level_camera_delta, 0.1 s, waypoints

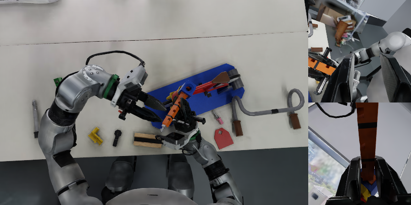R 57 662 104, -28 -72 63, 75 -58 -32, 13. L 5 576 61, 89 11 -45, -31 -58 -76, 27. Camera 862, -1 99 15, 100 1 0

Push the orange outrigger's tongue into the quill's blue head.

R496499504496518498487 L500500500499499500499
